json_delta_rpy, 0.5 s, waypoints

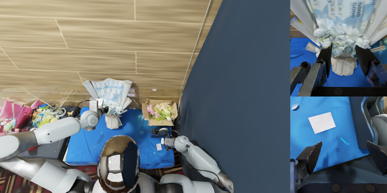R 384 -272 91, 39 20 -90, 92 -16 36, 74. L 542 205 362, 73 -3 -69, -4 -100 0, 40. Camera -80 -64 1286, 62 -3 -79, 0 -100 3

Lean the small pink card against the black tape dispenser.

{"right": {"position": {"x": -12.7, "y": 46.1, "z": -49.8}, "rotation": {"roll": -16.0, "pitch": 22.6, "yaw": 13.3}, "grip": 0.79}, "left": {"position": {"x": 0.0, "y": 0.1, "z": -0.2}, "rotation": {"roll": 0.1, "pitch": 0.0, "yaw": 0.0}, "grip": 0.44}}
